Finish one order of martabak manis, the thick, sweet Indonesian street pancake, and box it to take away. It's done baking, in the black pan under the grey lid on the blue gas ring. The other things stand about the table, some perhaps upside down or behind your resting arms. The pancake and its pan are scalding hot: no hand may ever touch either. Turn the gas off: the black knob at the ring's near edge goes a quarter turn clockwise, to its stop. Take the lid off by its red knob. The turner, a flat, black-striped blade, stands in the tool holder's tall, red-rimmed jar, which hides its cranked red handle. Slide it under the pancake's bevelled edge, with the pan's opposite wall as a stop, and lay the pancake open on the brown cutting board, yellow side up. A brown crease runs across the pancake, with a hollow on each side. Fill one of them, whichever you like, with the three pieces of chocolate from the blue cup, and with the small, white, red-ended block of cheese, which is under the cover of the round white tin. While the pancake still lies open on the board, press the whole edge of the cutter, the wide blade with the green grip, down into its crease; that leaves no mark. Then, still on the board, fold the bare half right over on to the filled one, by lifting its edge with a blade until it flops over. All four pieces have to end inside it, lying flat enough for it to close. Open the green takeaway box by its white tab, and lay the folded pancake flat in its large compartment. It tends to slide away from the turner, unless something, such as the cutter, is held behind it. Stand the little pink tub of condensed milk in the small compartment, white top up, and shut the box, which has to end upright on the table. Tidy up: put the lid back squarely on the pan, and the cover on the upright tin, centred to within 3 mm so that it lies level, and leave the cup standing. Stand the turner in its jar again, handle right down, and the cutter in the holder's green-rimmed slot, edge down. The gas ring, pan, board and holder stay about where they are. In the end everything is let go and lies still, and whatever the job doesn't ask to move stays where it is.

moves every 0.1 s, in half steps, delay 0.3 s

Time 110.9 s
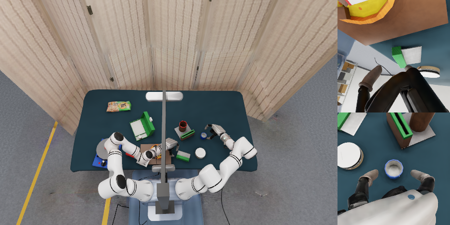C560 R576832390440580496493500600067e603735326 L518834353554566447557517580042e429746343

hold
hold
hold
L503514495
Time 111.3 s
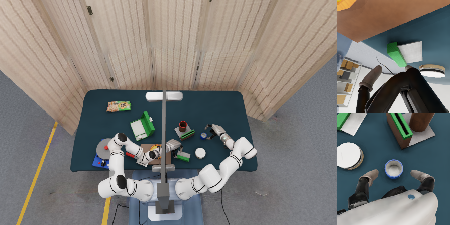C560 R576832390440580496493500600067e603735326 L520835352553566446559517579041e432748343

L504526493
L504528490
L503524492
L503520492
L501518494
L501516494
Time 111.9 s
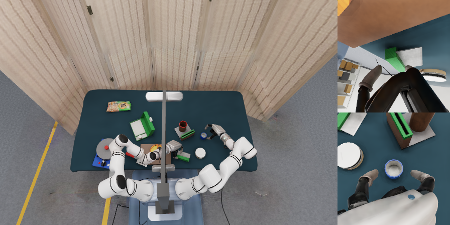C560 R576832390440580496493500600067e603735326 L522839351553566446559517579041e433752342

L501514494
L501512494
L500510496498500499479
L498510496498500499479
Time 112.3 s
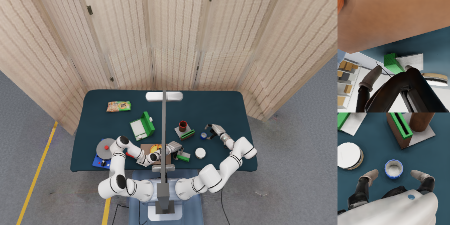C560 R576832390440580496493500600067e603735326 L522842350553566446559517579041e434754341

L498506496500500500477
L498506496499500502481
L498506496499500502481
L498506496499500502481
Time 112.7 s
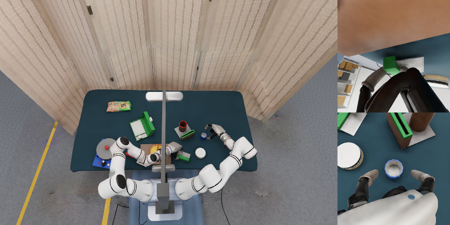C560 R576832390440580496493500600067e603735326 L522843350553565446559516579024e434755340

L496506495
L496506495
L496504495
L496504495
L495506497
L497506498
L498504496
L496506495
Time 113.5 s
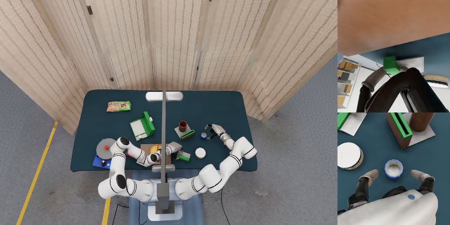C560 R576832390440580496493500600067e603732326 L523843350553566446559517579024e434754341

L495506497
R487470499503500499500 L495484497
R473438498504498500500 L496464495
R461404502508496503500 L486440510494490501490
R455390500509494501500 L474426524486482503490
R448388501511494502496 L445420543474466507490
R446394500511494502500 L425416557463452510490
R434412497512492503500 L414414562459446512490
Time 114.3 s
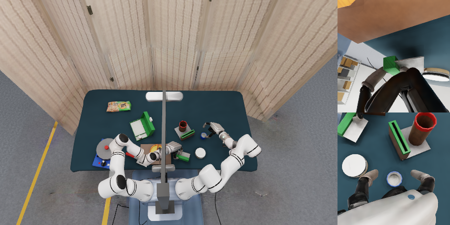C560 R568815389439579497490496599067e604721325 L519833350555563445554523581024e433743343

R425424496513490501500 L417412561459446510490
R410446493514490504495 L422420557460448511490
R444472498510494504495 L453444541476464504490
R438480494508494505500 L459446540477464502490
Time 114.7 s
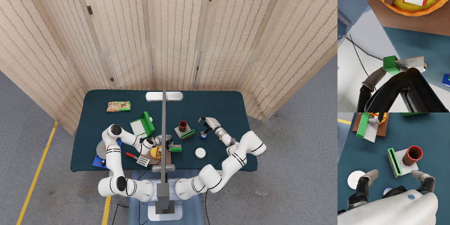C560 R554797388439579500483487598067e602708323 L503818360569553450521551583024e430719344

R460488496506496501500 L466456528479474503490
R428492495510492506495 L449440544472458504490
R407502499517490503495 L430426548460448508490
R380500492516486508494 L423430551461444509490
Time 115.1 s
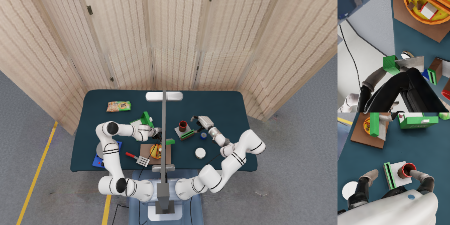C560 R542791387437578502478480596065e600709326 L492808368576549458500565576024e429703340

R391500494515488507500 L442442537468456506490
R374500487517486506493 L469470516482478503490
R353498482522482507494 L492492502493492500490
R371496481516484508495 L500502496
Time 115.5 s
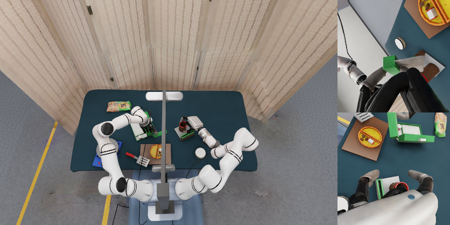C560 R522792386436576507471468590057e596719333 L478794377585545472474581553024e426702339

R403496485513488506500
R452498494507496504500
R483498497
R501500503
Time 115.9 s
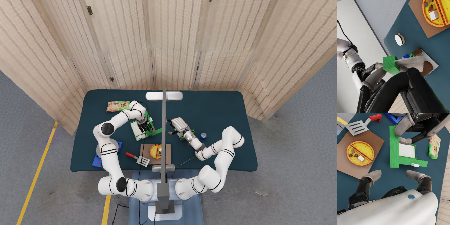C560 R497791383433573510463455581049e588732341 L477793378586545474472582550024e426703340

hold
hold
hold
R486514496498500496500
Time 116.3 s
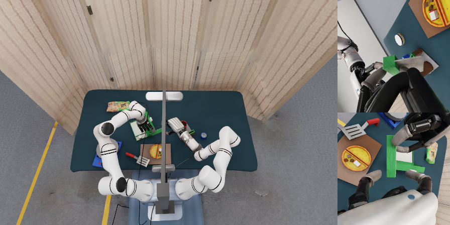C560 R495791383431572510463454581048e584735343 L477793378586545474472582550024e426703340

R474522493497500493500
R470520491
R483510497
R488510497499500497500
R485510498
R483510497498500499500
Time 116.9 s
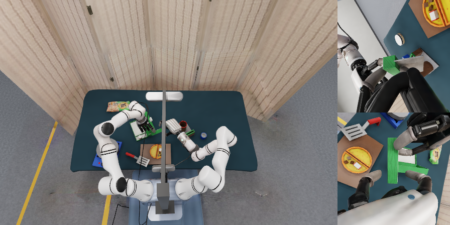C560 R491794382434574509462456581048e581738344 L477793378586545474472582550024e426703340

R488508497
R488508497498500499500
R488510497498500496500
R486510496
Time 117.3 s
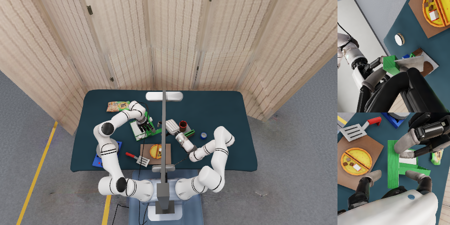C560 R488796381435575509461457582048e579739345 L477793378586545474472582550024e426703340

R490504496
R497502498500500500460
R500500500500500500460
R500500500500500500484
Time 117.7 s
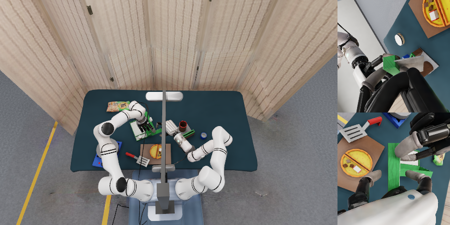C560 R486798381436576508461459582048e577740346 L477793378586545474472582550024e426703340

R500502500500500500483
R500502500500500500483
hold
hold
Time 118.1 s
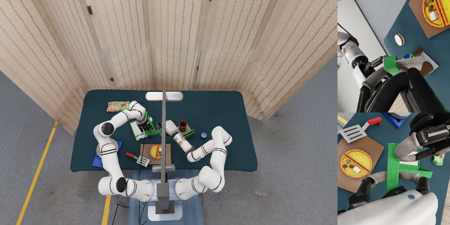C560 R486798381436576508461458582021e577741346 L477793378586545474472582550023e426703340

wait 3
L503500499500500500521
L503500499500500500521
L501500498500500500516
L500500500502500501505
hold
hold
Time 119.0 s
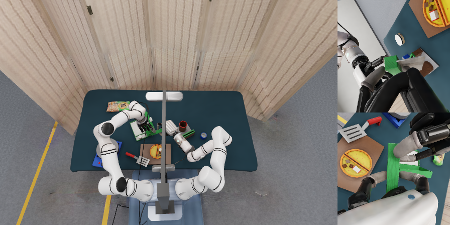C560 R486798381436576508461458582021e577741346 L477793377586544474472582549033e426703340

hold
L470478521
L441456541
R496512488499484490490 L415468530500496500509
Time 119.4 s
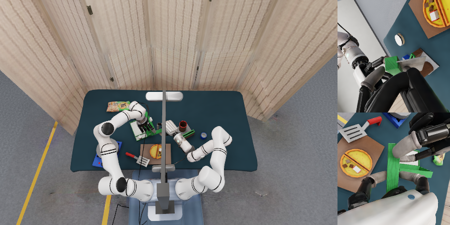C560 R486798381436576508461459582021e577740346 L478793377586545474472582550033e425703339

R493526477498468480490 L408492504498496499509
R493540470500454469490 L398502493498498499511
R492548464501446465490 L399500496500498500509
R494552461501442461490 L439500500500496500506
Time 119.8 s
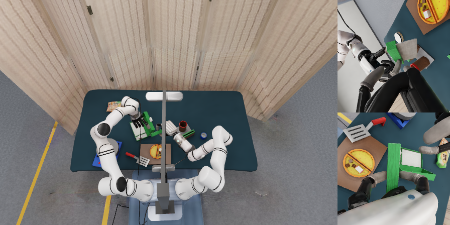C560 R485801378440580500450462578021e576736346 L463788382585545473473582550038e420703338

R494552461501440461490 L479500499
R494552461501440461490
R495554462504440460490
R496556465504444463490
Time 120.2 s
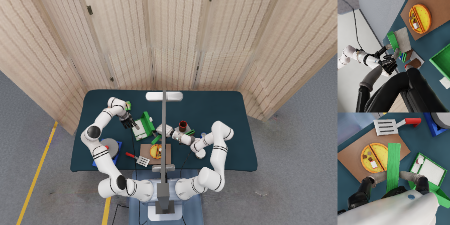C560 R483810370465591479417480552021e571724348 L451788381586545474472582550043e412704334

R495558466507446466490
R497550479505466480490
R498540492504484493490
R504524498
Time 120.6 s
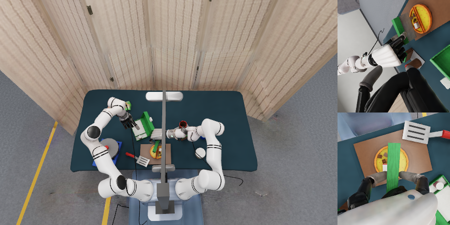C560 R481821363498596471402504518021e558720351 L451788381586544474472582550043e412704334

R501508498
hold
hold
R502506504
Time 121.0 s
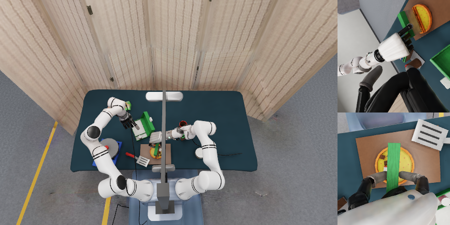C560 R481827362503596472401507511021e551722351 L450788381586544474472582550043e412704334

R504510505500500504490
R505510503
R504506500
R500504500
R500506500
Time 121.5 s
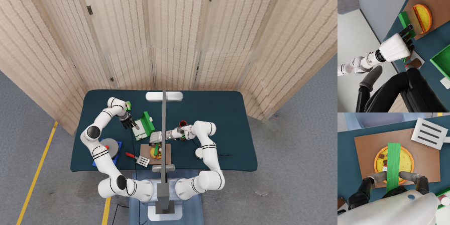C560 R482828362502596472401505511021e551724351 L451788381586544474472582550043e412704334

R500506500
R503506499
R503506499
R502508501
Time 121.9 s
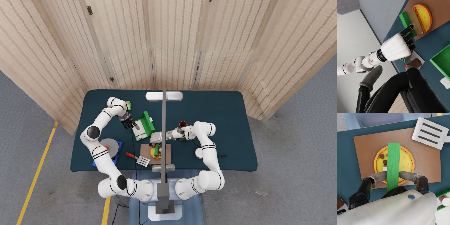C560 R481829362501596472401505511021e551725351 L451788381586544474472582550043e412704334

R500500500
R500500500
hold
hold
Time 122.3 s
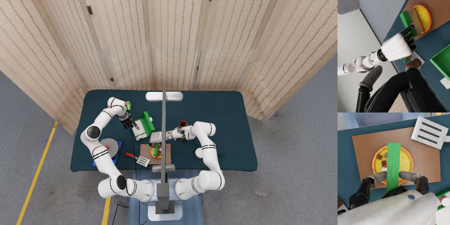C560 R481829362501596472401504511021e551726352 L451788381586544474472582550043e412704334

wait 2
R502498501
R502496501
R504496500
R507496500
R507498500
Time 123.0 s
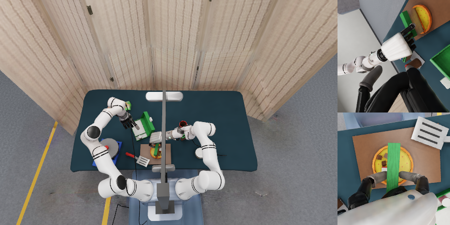C560 R481829362501596472401505511021e551725351 L451788381586544474472582550043e412704334

R504500500
hold
hold
hold
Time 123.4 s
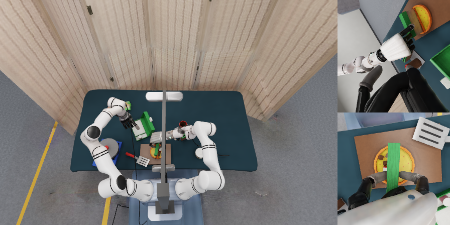C560 R482828362502596472401505511021e552725351 L451788381586544474472582550043e412704334

R502500501
R500502500
R500504500
R500506500
R500506500
R500508500
R500500500
R500500500
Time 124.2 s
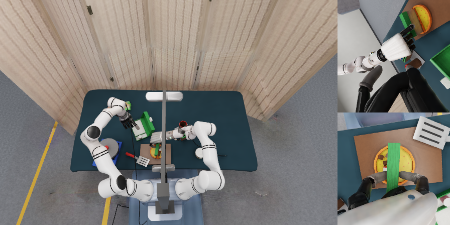C560 R482829362501596472401504511021e552725351 L451788381586544474472582550043e412704334

hold
hold
hold
R500496500500498500490
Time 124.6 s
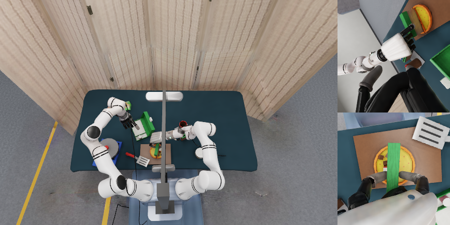C560 R482829362501596472401504511021e551725351 L451788381586544474472582550043e412704334

R500492500499496502490
R499492502501490503490
R498494503501484503490
R497498498499488502490
R498500496
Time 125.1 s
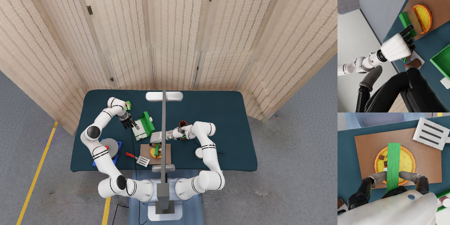C560 R482828363501596472400504508021e550725351 L451788381586544474472582550043e412704334

R498500496
hold
hold
hold
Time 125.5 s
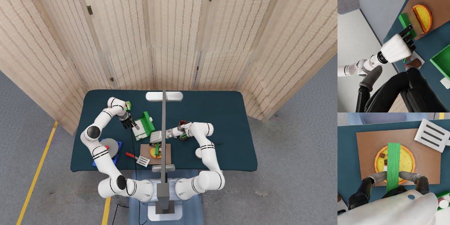C560 R482828363502596472400504503021e549726351 L451788381586544474472582550043e412704334

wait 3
R503500499
R503502499
R503504499
R503506499
R502506501
R502508501
R503508499
R503508499
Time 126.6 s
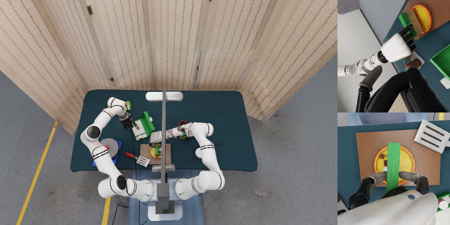C560 R482829363502596472400503503021e549727351 L451788381586544474472582550043e412704334

R500500500
hold
hold
hold
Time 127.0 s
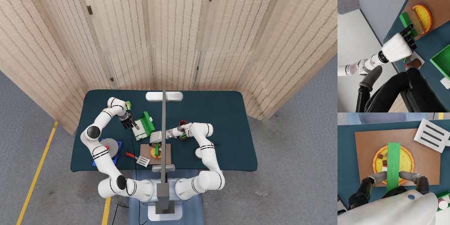C560 R481829363502596472400503503021e549727351 L451788381586544474472582550043e412704334

hold
hold
R502492501500504500490
R503484502500506500490
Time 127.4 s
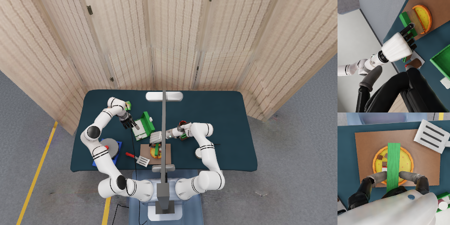C560 R481829362502596472400503503021e549727351 L451788381586544474472582550043e412704334

R505480503501522503490
R511484502502538501490
R519488500497552501490
R515486502495552504490
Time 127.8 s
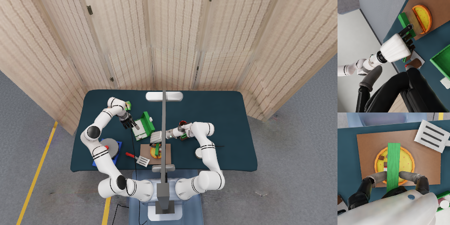C560 R482827363500596473400503508021e554725351 L451788381586544474472582550044e411704334

R513492494489540503490
R512492496490544501490e485480502
R514490500496552502490
R517490503496550502490
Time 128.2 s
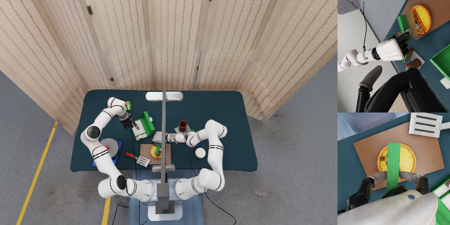C560 R486825362492596474407503537021e565724350 L451788381586544474472582550044e411704334

R517494503497542501490
R507496504500522500490
R502500501502506501490
hold
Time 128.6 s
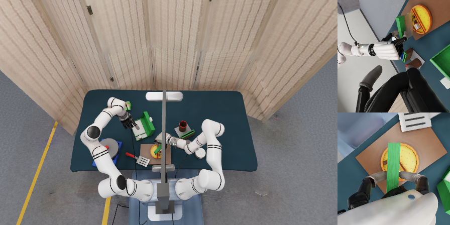C560 R489824362484596476423503564021e561722351 L451788381586544474472582550044e411704334

hold
hold
hold
Re471486501
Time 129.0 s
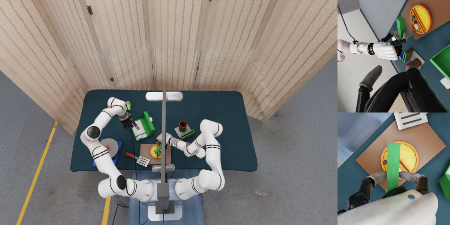C560 R489824362483596477425503566021e559722351 L451788381586544474472582550044e411704334

Re442476499
Re429474496
Re429478493
Re429482489
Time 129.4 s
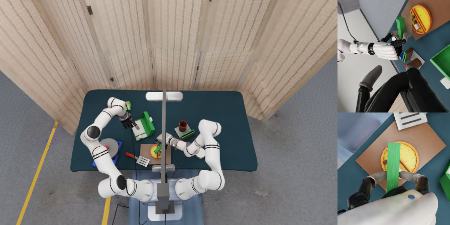C560 R489824362482595476426503567021e554720351 L451788381586544474472582550044e411704334

hold
hold
hold
hold
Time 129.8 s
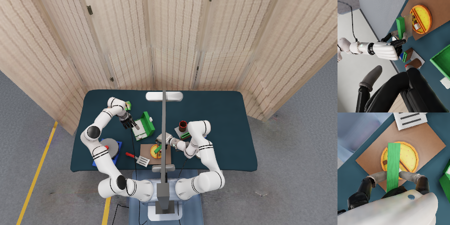C560 R489824362483596477425502566021e543717350 L451788381586544474472582550044e411704334

hold
R494500501498486499490
R489502503498472499490
R490504508498458499490
R491508506497450498490
R494510510500446496490
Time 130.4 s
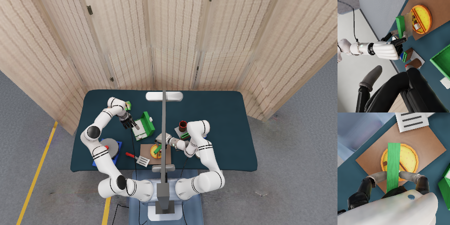C560 R487823362485596475419503559021e543716350 L451788381586544474472582550044e411704334

R492510509502444497490
R491510506502444497490
R493512503504442498490
R493514500503456499490
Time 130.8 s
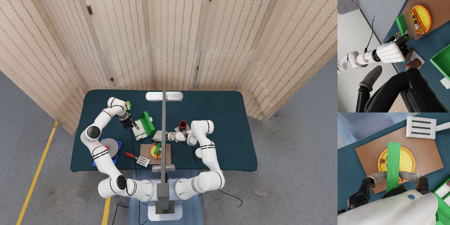C560 R484824364494594467404504528021e546719350 L451788381586544474472582550044e411704334

R496518495501470498490
R498516496500486500490
R500514500
R502508501
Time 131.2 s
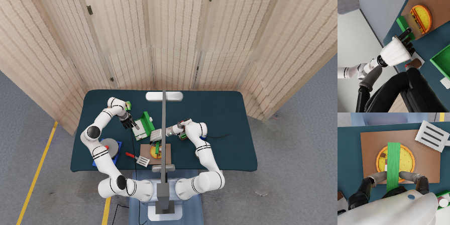C560 R482827364506594468400505497021e540726350 L451788381586544474472582550044e411704334

hold
hold
hold
R502500501
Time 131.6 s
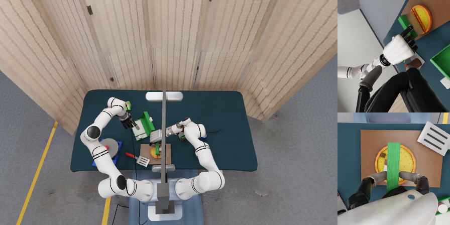C560 R482828364506595468400505495021e539730350 L451788381586544474472582550044e411704334

R502502501
hold
R499504502
R499504502
R500504500
R502504501
R502504501
R500504500
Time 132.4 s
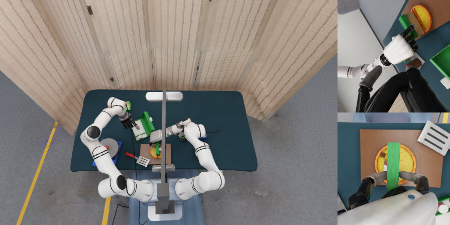C560 R482829364506595468400505495021e539730350 L451788381586544474472582550044e411704334

hold
R500502500
hold
R500502500503500499490
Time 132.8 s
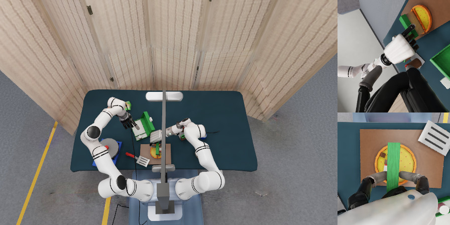C560 R482830364506595468400505495021e539731350 L451788381586544474472582550044e411704334

R500502500506500499490
hold
R499502502504502500490
hold
R500500500500500500490
